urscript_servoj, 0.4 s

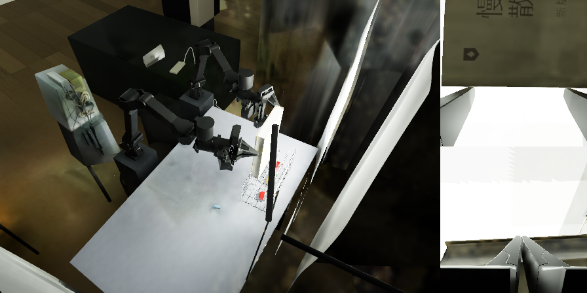R joints 2 105 79 21 -18 90, 564 -170 295, 94 34 -8, -8 -1 -100, 1. L joints -25 112 87 25 -7 91, 558 11 310, 95 -31 0, 1 1 -100, 86. Camera 787 -735 1033, -35 54 -76, 84 53 0
servoj([0.0432, 1.8322, 1.3778, 0.3732, -0.3065, 1.5675]) # right
rq_move(253) # right
servoj([-0.4440, 1.9600, 1.5256, 0.4340, -0.1215, 1.5834]) # left
rq_move(1) # left

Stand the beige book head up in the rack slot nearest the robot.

servoj([0.0611, 1.8521, 1.3134, 0.4579, -0.3291, 1.5662]) # right
rq_move(251) # right
servoj([-0.4624, 1.9811, 1.4583, 0.5207, -0.0966, 1.5843]) # left
rq_move(2) # left
